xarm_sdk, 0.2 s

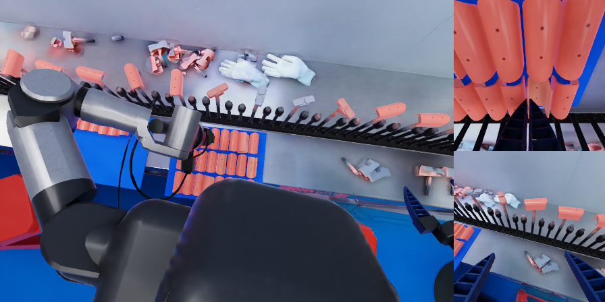R 241 -418 327, 76 30 -58, 38 -92 2, 102. L 300 164 44, 22 2 -98, -12 99 0, 2. Camera 122 20 864, 18 4 -98, 23 -97 0
right.set_servo_cartesian([240.8, -417.5, 326.6, 178.4, -54.6, 23.9])
right.set_gripper_position(850)
left.set_servo_cartesian([299.9, 164.3, 44.2, -179.9, 12.5, -173.4])
left.set_gripper_position(17)

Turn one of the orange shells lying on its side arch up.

left.set_servo_cartesian([299.9, 164.1, 44.6, -180.0, 12.6, -173.3])
left.set_gripper_position(0)
